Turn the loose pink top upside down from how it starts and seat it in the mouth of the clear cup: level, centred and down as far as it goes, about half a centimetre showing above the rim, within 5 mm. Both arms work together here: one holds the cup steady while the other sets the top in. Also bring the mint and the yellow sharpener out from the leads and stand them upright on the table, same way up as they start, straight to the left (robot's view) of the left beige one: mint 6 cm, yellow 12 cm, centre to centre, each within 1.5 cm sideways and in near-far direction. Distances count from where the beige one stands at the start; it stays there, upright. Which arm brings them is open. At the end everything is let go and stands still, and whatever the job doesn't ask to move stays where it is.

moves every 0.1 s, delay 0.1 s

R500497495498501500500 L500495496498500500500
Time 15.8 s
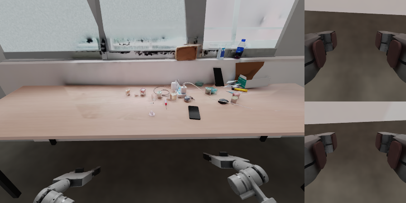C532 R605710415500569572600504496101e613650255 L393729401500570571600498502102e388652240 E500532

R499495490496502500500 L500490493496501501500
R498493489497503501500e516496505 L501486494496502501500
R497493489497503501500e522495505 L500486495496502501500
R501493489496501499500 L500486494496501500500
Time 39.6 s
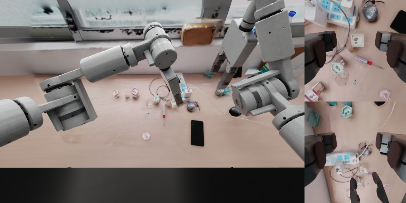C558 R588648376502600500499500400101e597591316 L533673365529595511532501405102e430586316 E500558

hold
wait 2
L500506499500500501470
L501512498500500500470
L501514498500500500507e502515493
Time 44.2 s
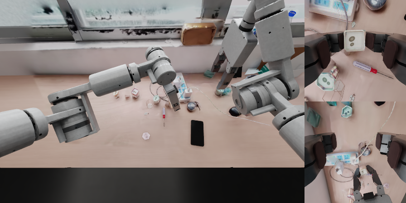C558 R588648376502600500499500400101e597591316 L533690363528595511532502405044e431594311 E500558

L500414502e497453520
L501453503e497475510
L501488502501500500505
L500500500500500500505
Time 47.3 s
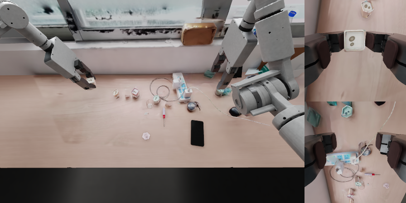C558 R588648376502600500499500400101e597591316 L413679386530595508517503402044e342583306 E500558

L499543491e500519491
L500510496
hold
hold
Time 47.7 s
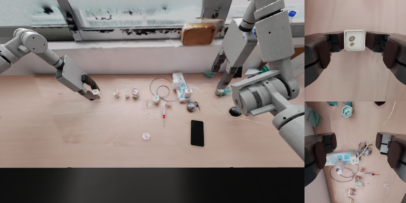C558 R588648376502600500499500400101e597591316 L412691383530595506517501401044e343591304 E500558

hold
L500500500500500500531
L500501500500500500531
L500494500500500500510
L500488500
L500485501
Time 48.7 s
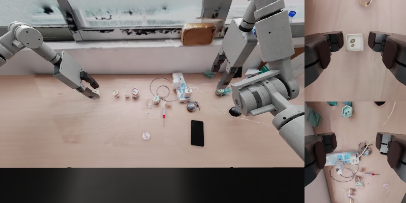C558 R588648376502600500499500400101e597591316 L413684384530595507517502401072e342588304 E500558

L500485501
L500490501
L500490500500500500534
L500487500500500500531
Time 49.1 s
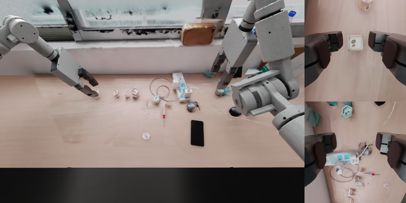C558 R588648376502600500499500400101e597591316 L413678383530595507517502401090e341585305 E500558

L500485501500500500511
L500485501
L500485501
L500486500
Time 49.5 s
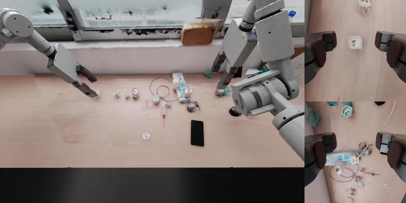C558 R588648376502600500499500400101e597591316 L413673384530595507517502401102e341583306 E500558

L500485501
L500485501
L500490501
L500496500
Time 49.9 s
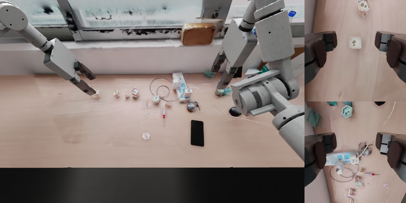C558 R588648376502600500499500400101e597591316 L413667384530595507517502401102e341580307 E500558

hold
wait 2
L505502501e504501503
L519506503498500500500e515504510
L538511505497500500500e529506518
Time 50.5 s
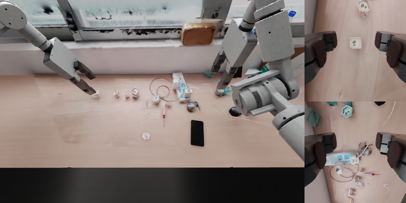C558 R588648377502600500499500400101e597591316 L415668384530595506517501402102e345581309 E500558

L557514505497500500500e542508524
L571516502496501501500e555509527
L583516499496501501500e568506528
L592512496497502502500e576502525
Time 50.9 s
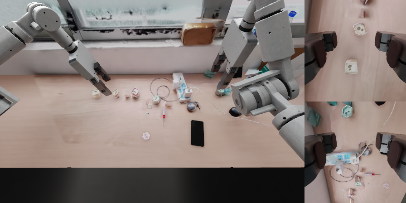C558 R588648376502600500499500400101e597591316 L443675385528596501517496402102e366583318 E500558

L594509490497503504500e583497521
L594503486499503505500e586491515
L590498483501504506500e583488507
L581495481502504506500e579485500
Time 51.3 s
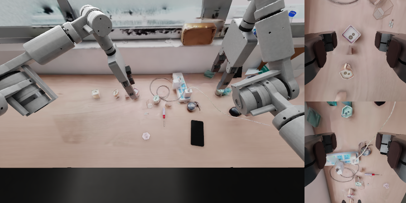C558 R588648376502600500499500400101e597591316 L480677380521598499514495401102e398581324 E500558

L571491480503503505500e569484495
L558490482503503505500e557484492
L542491486503502504500e544486492
L525493492e524492494
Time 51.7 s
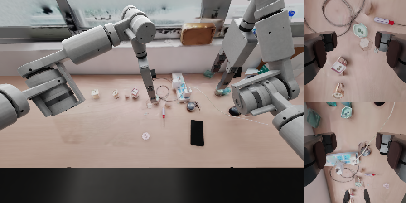C558 R588648376502600500499500400101e597591316 L503674373515599501511500401102e420577322 E500558

L510497497e509497498
L502499499
hold
hold
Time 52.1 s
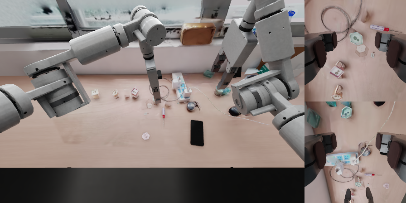C558 R588648376502600500499500400101e597591316 L506673371514599502511501401102e426575321 E500558

hold
L501506500500500500471
L501511500500500500471
L501513500500500500506
L501513499e508517492
L501511499e509518492
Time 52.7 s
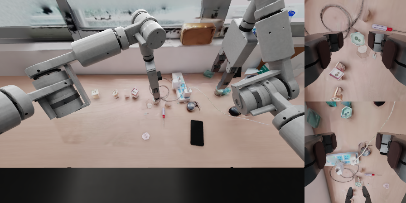C558 R588648376502600500499500400101e597591316 L506677373513599504511502401067e426577320 E500558

L504511496499499499508
L502508498
L500507499
L500507500500500500508
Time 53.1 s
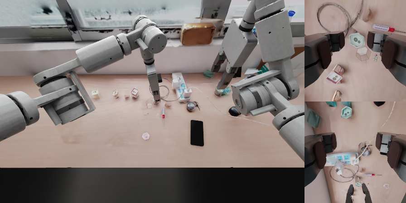C558 R588648376502600500499500400101e597591316 L507681372514599503512501401073e428582318 E500558

L500507500e505505496
L500506500e506505496
L501506498499500500506
L500505499
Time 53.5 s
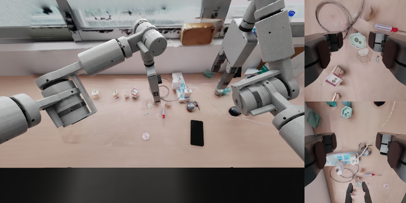C558 R588648376502600500499500400101e597591316 L507684372514599503512501401070e429584317 E500558

L500504499
L500503500500500500506
L500503500
L500503500
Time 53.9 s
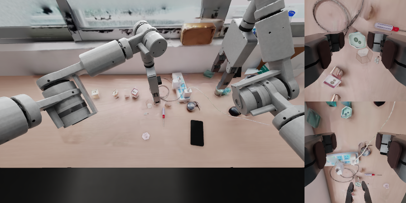C558 R588648376502600500499500400101e597591316 L507685372514599503512501401068e429584317 E500558

L500503500
L500503500
L500502499500500500505
L500502499
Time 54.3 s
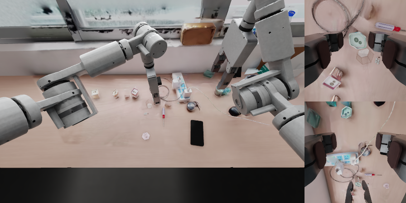C558 R588648376502600500499500400101e597591316 L507687372514599503512501401072e429585316 E500558

L500502500
L500503500500500500506
L500503500
L500502500
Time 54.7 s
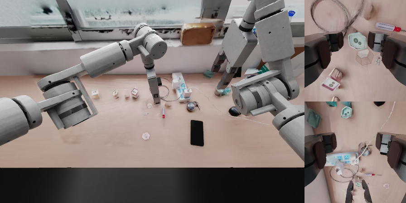C558 R588648376502600500499500400101e597591316 L507688372514599503512501401065e429585316 E500558

L500502500500500500508
L500502500
L500502500
L500501500500500500496
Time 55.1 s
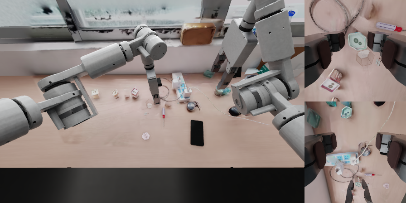C558 R588648376502600500499500400101e597591316 L507689372514599503513501401073e429585316 E500558

L500500500500500500491
L500500500500500500495
hold
L500500500500500500496
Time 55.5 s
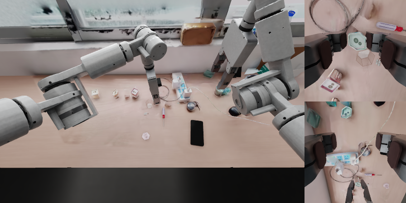C558 R588648376502600500499500400101e597591316 L507689372514599503513501401052e429586316 E500558

L500500500500500500493
L500500499500500500514
hold
L500500500500500500506
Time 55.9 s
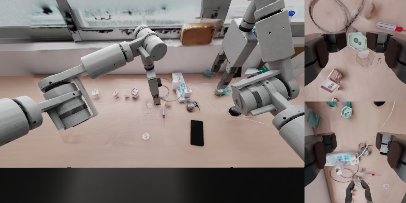C558 R588648376502600500499500400101e597591316 L507689372514599503512501401044e429586316 E500558

L500499500500500500507
hold
L500500500500500500506
L500500500500500500505
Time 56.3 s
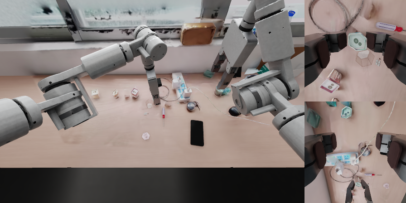C558 R588648376502600500499500400101e597591316 L507689372514599503512501401043e429585316 E500558

L502484502e501487504
L506450506e502461511
L507425508501500500505e503441513
L506435506501500500505e502449509
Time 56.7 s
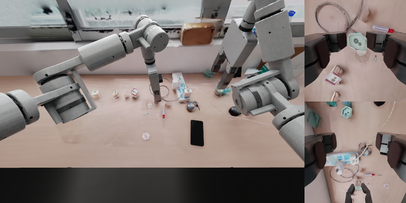C558 R588648376502600500499500400101e597591316 L509672372514599502512500401043e430576319 E500558

L501470505e502475503
L500492503
hold
hold
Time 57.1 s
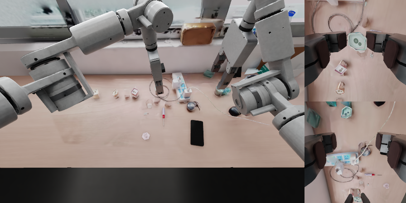C558 R588648376502600500499500400101e597591316 L510664374514599503513501401043e430566321 E500558

hold
L494501503e493502502
L478504510e479506507
L456507519500500499500e459510512
L434510525e440514514
L417511526e428514512
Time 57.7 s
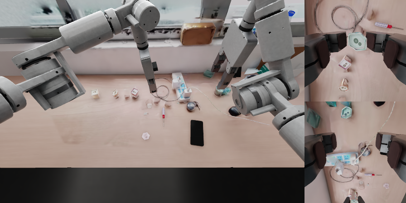C558 R588648376502600500499500400101e597591316 L494667380515599503512501401043e415569324 E500558

L406510522500500499500e419512506
L399508515e414510499
L398506507e416506492
L406504499500500502500e425502487
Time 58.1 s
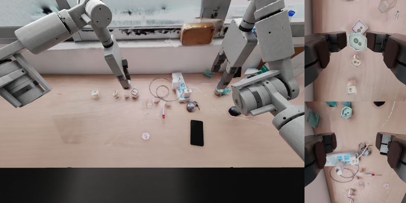C558 R588648376502600500499500400101e597591316 L454670387516599503511501401043e384573325 E500558

L419502494e437499484
L439500492501501501500e451497485
L462500494e469498489
L485499498e490499496
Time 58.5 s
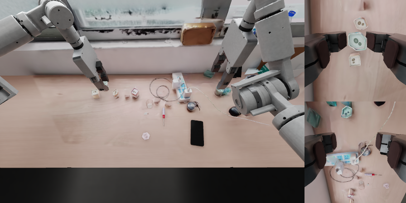C558 R587648377502600500499500400101e597591316 L427670385514599503510502401043e363573320 E500558

L497499500
L500500500
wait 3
L500518501e503508499
L500553501e505525496
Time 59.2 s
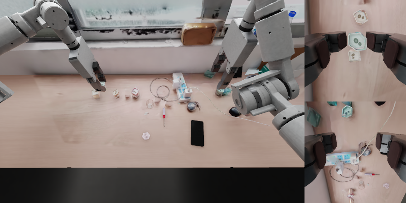C558 R588648376502600500499500400101e597591316 L428673386515599504510502401043e360576319 E500558

L499561497e505529494
L499534495e504515497
L500508498
hold
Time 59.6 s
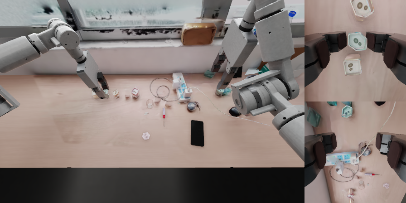C558 R588648376502600500499500400101e597591316 L427689384514599502510501401043e361583317 E500558

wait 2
L500500500500500500531
L500501500500500500531
L500494500500500500509e507512499
L500488500e509514498
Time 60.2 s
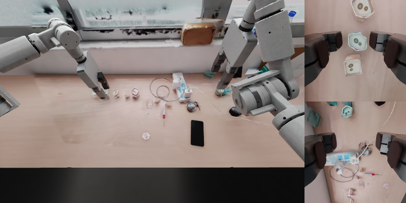C558 R588648376502600500499500400101e597591316 L427688385514599503510502401070e361583317 E500558

L503487499
L502486499500500500506
L500485500e508504501
L501485501e509506501
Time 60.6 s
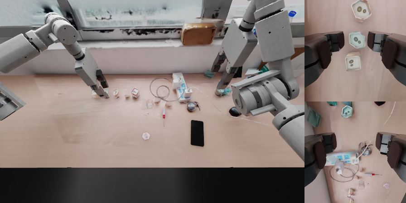C558 R588648376502600500499500400101e597591316 L426681385513599503510502401070e363585317 E500558

L504486500
L501486500
L500491500
L500490501500500500535
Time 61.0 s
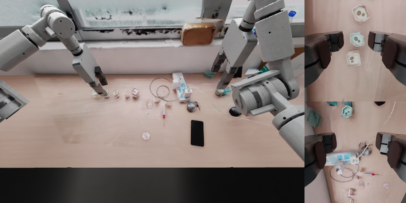C558 R588648376502600500499500400101e597591316 L427677384514599503510501400072e365586318 E500558

L500488500500500500531e506500502
L500485501500500500511e506500502
L502485500
L501485500
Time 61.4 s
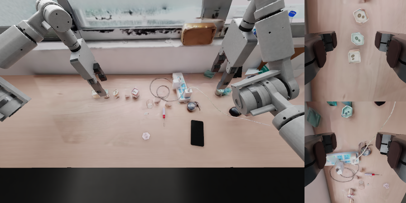C558 R588648376502600500499500400101e597591316 L427672384514599503510501400101e366585318 E500558

L500485501
L500485501
L501485501
L501490501500500500505
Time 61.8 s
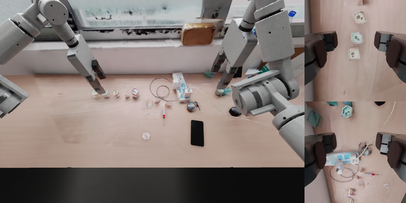C558 R588648376502600500499500400101e597591316 L427667384514599502510501400101e366582319 E500558

L500497501
L500500500e503505499
Le503505499
hold
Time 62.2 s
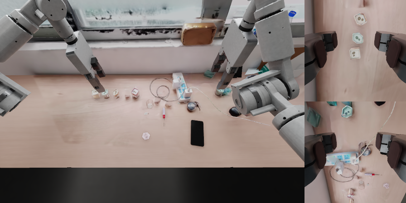C558 R588648376502600500499500400101e597591316 L427664385514599503510502401102e367582320 E500558

hold
hold
hold
R496500501501499499500e498499500
R481501505502496499500e495500499
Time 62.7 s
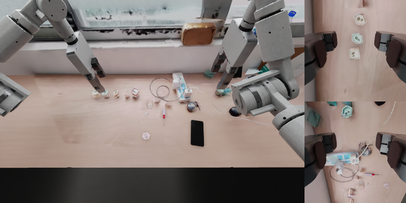C558 R588648377503600501499501400101e597591316 L427664385514599503510501400101e367582320 E500558

R461502508504493499500e490501498
R442505507506490499500e485503497
R424510500506486499500e481504495
R409516488505484499500e477504494
